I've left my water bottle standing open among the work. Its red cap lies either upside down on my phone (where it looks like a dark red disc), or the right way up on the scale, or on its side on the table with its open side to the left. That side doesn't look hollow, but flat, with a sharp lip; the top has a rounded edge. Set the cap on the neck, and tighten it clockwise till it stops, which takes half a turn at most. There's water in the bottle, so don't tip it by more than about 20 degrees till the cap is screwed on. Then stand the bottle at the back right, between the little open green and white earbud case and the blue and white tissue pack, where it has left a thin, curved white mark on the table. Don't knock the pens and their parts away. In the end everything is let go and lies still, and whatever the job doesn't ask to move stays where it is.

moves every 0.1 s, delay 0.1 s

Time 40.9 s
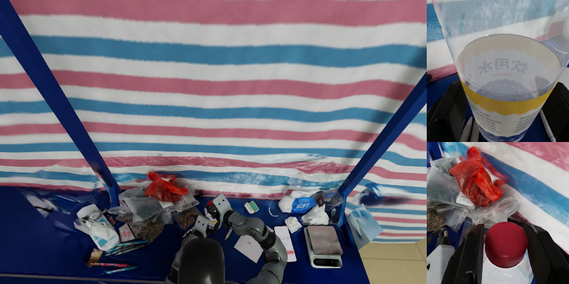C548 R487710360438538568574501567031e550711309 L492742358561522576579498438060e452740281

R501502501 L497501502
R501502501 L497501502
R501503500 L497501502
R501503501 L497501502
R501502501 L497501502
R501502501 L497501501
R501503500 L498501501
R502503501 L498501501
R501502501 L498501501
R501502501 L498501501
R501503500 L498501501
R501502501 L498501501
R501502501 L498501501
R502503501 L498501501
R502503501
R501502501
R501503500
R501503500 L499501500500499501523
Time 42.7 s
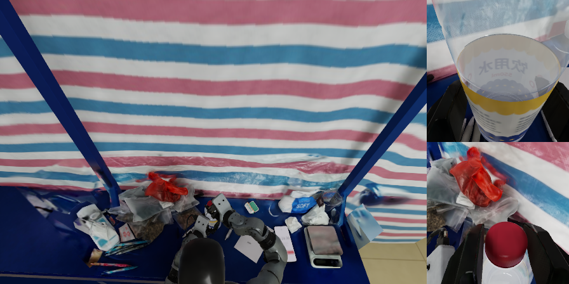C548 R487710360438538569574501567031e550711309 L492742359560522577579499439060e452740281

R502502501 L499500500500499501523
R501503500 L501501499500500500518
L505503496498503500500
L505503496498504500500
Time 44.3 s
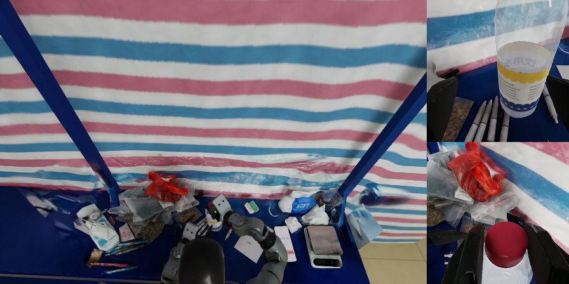C548 R488712360439541568575500567031e550710308 L480735350555519582583503444082e446740271

R528483497501502501490 L506508490495505499500
R537480494501502502490 L507509491495505499500
R549482498501508502490 L508510492495505500500
R555485501501514503490 L508510492495505500500
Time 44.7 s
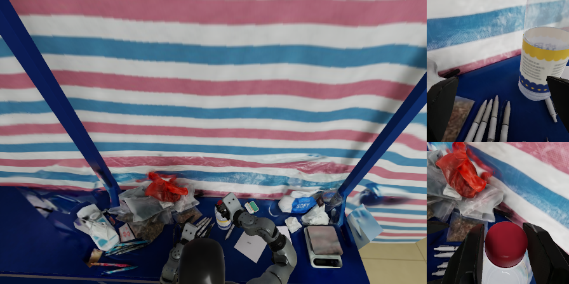C548 R500708360444542571578499562031e557707304 L479735349555518582583503444082e446740271

R558488504502518503490 L508510492495505500500
R559489506502519502490 L508509492495505499500
R561487508503520502490 L508509492496505499500
R563487509503521502490 L508509492496505499500
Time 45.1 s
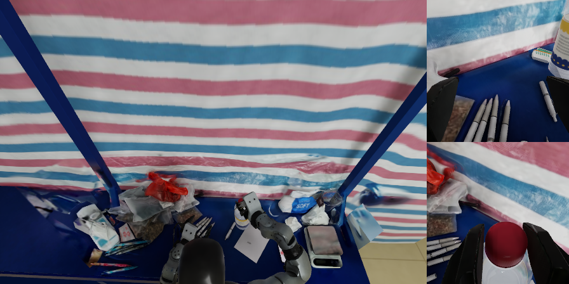C548 R522707362461542582590499544031e565705295 L479735349555519582583503444082e446740271

R564488510503522502490e507499484 L508509492496505499500
R567489511504523501490e505499488 L508510492495505500500
R564492512503522501490 L508511492495505500500
R559497513502521500490 L508511492495505500500
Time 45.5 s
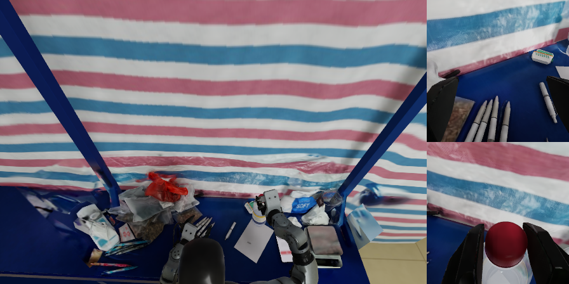C548 R544705366482541589598500520031e568705290 L479735349555518582583503444082e446740271

R548500518502518500490 L508510492495505500500
R540503521502516499490 L508510492495505500500
R529508525502512499490 L508510492495505500500
R521512528502510499490 L508509492495505500500
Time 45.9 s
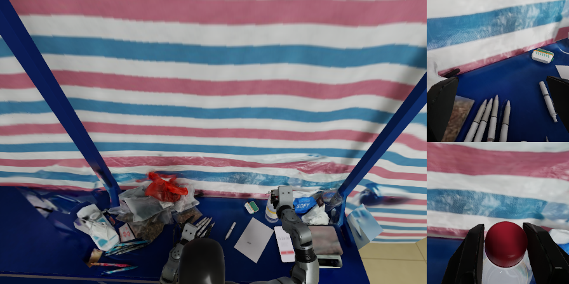C548 R560707372501541591600500499031e568705290 L479735349555518582583502444082e446740271

R514514525502507499490 L508509492495505500500
R511513521502506499490 L507508494496505499500
R508511513502504498490 L507507494497504499500
R505508508502503498490 L507506495497504499500
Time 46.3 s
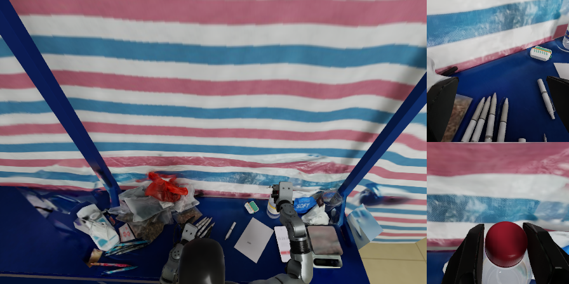C548 R565714380508542590600501490031e565706294 L480736349556520581582502443082e446740271

R503506504503501498490 L506506495497503500500
R502506502 L505506495497503500500
R502505502 L505506495497503500500
R500506501 L506505495497504499500
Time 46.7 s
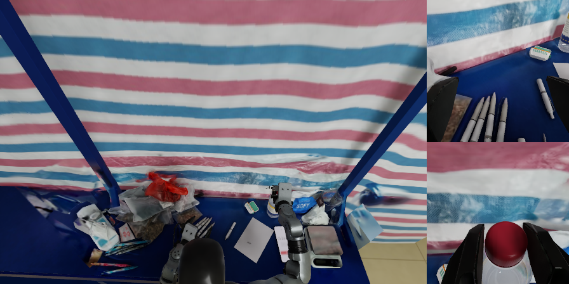C548 R566717381510540591599501489031e564708294 L480736349556520581582502443082e446740271

R500506500 L506506495497504499500
R500507499 L506506495497504499500
R500507498 L506506495497503500500
R500507498 L505505495497503500500
